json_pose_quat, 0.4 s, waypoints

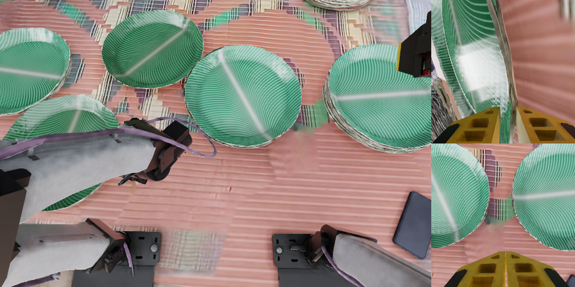R 279 -274 308, 48 0 -88, 1 -100 1, 0. L 196 254 43, 21 76 -62, -17 -59 -79, 12. Camera 57 -7 557, 35 2 -94, 1 -100 -2
{"right": {"position": [0.279, -0.274, 0.308], "rotation": [0.003, 0.969, 0.008, 0.249], "gripper": 0.000}, "left": {"position": [0.196, 0.254, 0.043], "rotation": [0.433, -0.891, 0.124, -0.059], "gripper": 0.012}}

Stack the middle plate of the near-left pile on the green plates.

{"right": {"position": [0.278, -0.275, 0.308], "rotation": [0.004, 0.968, 0.006, 0.249]}, "left": {"position": [0.196, 0.256, 0.043], "rotation": [0.434, -0.891, 0.120, -0.058]}}
